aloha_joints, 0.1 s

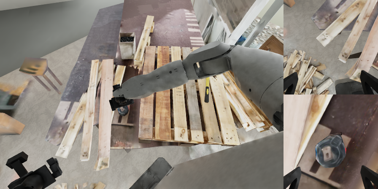R joints -53 -41 93 86 -131 -6 -59, 556 -167 120, 25 -8 -96, -36 -93 -1, 89. L joints -2 65 -28 -129 90 37 -49, 446 259 323, 56 -9 -82, -16 -99 0, 90. Torso joints -57. Base. Head -42 60. Camera 185 5 913, 37 -34 -87, -68 -74 0
[-0.035, 1.136, -0.484, -2.251, 1.572, 0.646, -0.849, 1.00, -0.925, -0.710, 1.615, 1.505, -2.282, -0.103, -1.028, 0.98, -0.057, 0.000, 0.000, 0.000, -0.738, 1.052]

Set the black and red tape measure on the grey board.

[-0.035, 1.136, -0.484, -2.251, 1.572, 0.646, -0.849, 0.99, -0.922, -0.697, 1.616, 1.492, -2.279, -0.103, -1.028, 1.00, -0.057, 0.000, 0.000, 0.000, -0.737, 1.052]
